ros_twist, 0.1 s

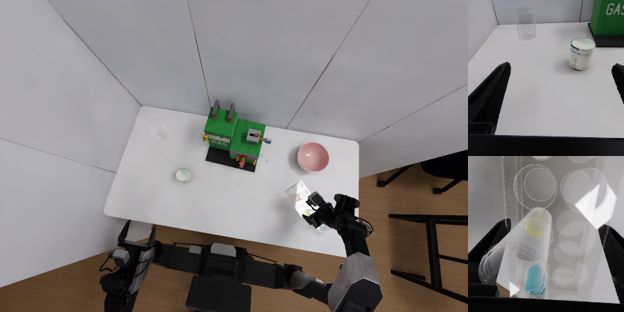R 289 -347 93, 23 20 -95, 67 -74 0, 80. L 124 330 165, 100 -2 -2, -2 -100 -2, 98. Camera 235 -16 952, 27 4 -96, 16 -99 0

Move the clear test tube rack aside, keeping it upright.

right_twist: {linear: {x: -0.011, y: -0.149, z: -0.002}, angular: {x: -0.02, y: 0.03, z: -0.44}}
right_gripper: {position: 0.060}
left_twist: {linear: {x: 0.000, y: 0.000, z: 0.000}, angular: {x: 0.00, y: 0.00, z: 0.00}}
left_gripper: {position: 0.098}
